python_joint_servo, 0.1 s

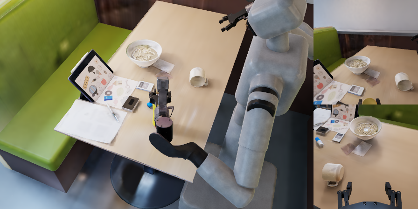R joints -52 29 79 -127 32 46 69, 250 -435 258, 76 31 -57, 36 -93 -2, 71. L joints 7 41 -7 -117 -33 26 -55, 387 125 235, 41 -89 -22, -91 -42 1, 30. Camera 90 895 1090, 25 -61 -75, -93 -37 0
right.servo_j([-0.914, 0.510, 1.385, -2.216, 0.562, 0.797, 1.209])
right.gripper.move(0.071)
left.servo_j([0.129, 0.713, -0.115, -2.042, -0.576, 0.446, -0.958])
left.gripper.move(0.030)

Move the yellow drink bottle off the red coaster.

left.servo_j([0.008, 0.766, -0.138, -1.892, -0.608, 0.446, -1.030])
left.gripper.move(0.000)
